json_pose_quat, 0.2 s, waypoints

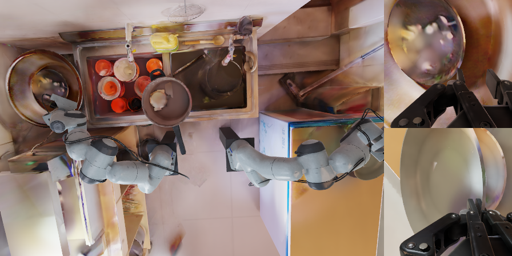R 20 -985 240, -57 -22 -79, 67 44 -60, 6. L 388 869 71, 28 36 -89, -49 -74 -46, 34. Camera 453 31 1525, -18 1 -98, -7 -100 0
{"right": {"position": [0.020, -0.985, 0.240], "rotation": [0.203, -0.467, -0.823, 0.251], "gripper": 0.006}, "left": {"position": [0.388, 0.869, 0.071], "rotation": [0.220, -0.930, 0.281, -0.085], "gripper": 0.034}}

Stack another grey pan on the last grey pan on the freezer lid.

{"right": {"position": [0.006, -0.991, 0.193], "rotation": [0.224, -0.462, -0.811, 0.281], "gripper": 0.000}}
